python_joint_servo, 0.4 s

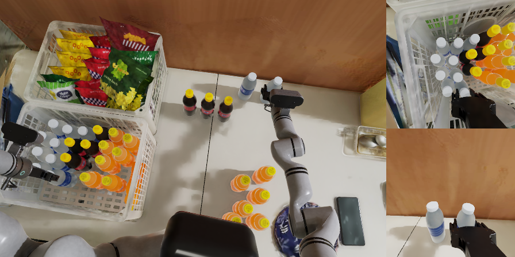R joints 42 119 -87 -42 -177 -17 200, 618 -200 100, 85 7 -53, 8 -100 0, 54. L joints 111 22 46 98 13 28 -122, 152 491 169, 0 0 -100, -17 -99 0, 42. Camera 127 21 1008, 30 5 -95, 18 -98 0
right.servo_j([0.736, 2.072, -1.516, -0.727, -3.096, -0.301, 3.488])
right.gripper.move(0.054)
left.servo_j([1.931, 0.385, 0.799, 1.711, 0.227, 0.481, -2.134])
left.gripper.move(0.042)

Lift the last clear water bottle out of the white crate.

right.gripper.move(0.013)
left.servo_j([1.933, 0.388, 0.798, 1.711, 0.225, 0.479, -2.133])
left.gripper.move(0.038)
